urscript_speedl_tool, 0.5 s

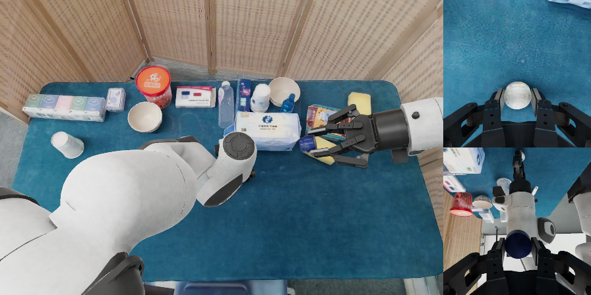R 211 513 212, -86 51 1, -2 -1 -100, 35. L 40 834 200, 0 100 -1, 99 0 16, 36. Camera 858, 0 93 36, 100 -1 0

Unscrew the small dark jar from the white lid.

speedl(in_tool([0.001, 0.000, 0.000, 0.00, 0.00, 0.00]), a=5) # right
rq_move(255) # right
speedl(in_tool([-0.001, 0.002, 0.003, 0.00, 0.00, 0.00]), a=5) # left
rq_move(90) # left
